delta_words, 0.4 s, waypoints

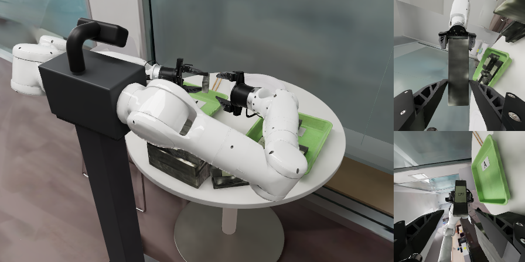R 67 647 1105, -67 16 73, -4 97 -25, 65. L 20 672 1191, 96 -3 -27, -4 97 -25, 41. Camera 922, -1 60 80, 100 1 0

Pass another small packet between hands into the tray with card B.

R left 30 down 10 away 31 tipaway 0 open 1 L right 1 up 1 away 1 tipaway 0 close 15
